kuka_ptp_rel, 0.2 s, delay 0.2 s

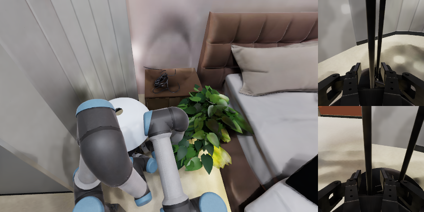R joints -168 -23 110 -157 -23 -110, 390 204 62, -32 87 -37, 94 34 -1, 36. L joints -249 -68 149 -131 -44 -139, 358 192 222, 51 68 -52, 80 -60 -1, 36. Camera -105 -23 1187, 68 -3 -73, -4 -100 0

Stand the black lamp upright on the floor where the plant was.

R: PTP_REL {A1 0.15, A2 0.19, A3 -0.05, A4 -0.47, A5 0.05, A6 0.36}
L: PTP_REL {A1 0.05, A2 0.15, A3 0.06, A4 -0.25, A5 0.03, A6 0.05}
L: GRIP(35.3)
